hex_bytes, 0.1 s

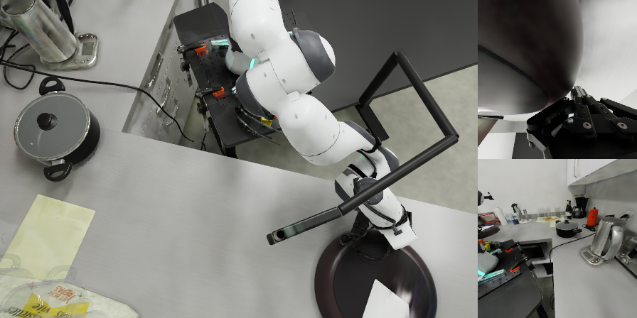R 524 973 74, 62 73 -29, 44 -2 90, 0. Camera 1005, 0 95 33, 100 0 0

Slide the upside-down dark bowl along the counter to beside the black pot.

800800800800800800FFF
